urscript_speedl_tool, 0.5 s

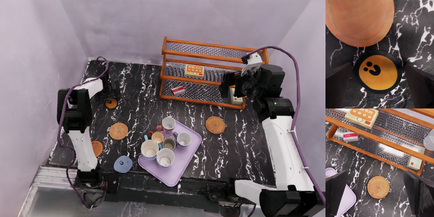R 290 570 449, -21 46 86, 97 0 24, 90. L -299 876 573, -11 91 39, 97 0 26, 89. Camera 893, 1 86 50, 100 -1 0

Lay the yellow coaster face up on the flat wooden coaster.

speedl(in_tool([0.000, 0.000, 0.000, 0.00, 0.00, 0.00]), a=5) # right
rq_move(0) # right
speedl(in_tool([0.003, 0.001, -0.006, -0.01, -0.01, 0.00]), a=5) # left
rq_move(50) # left
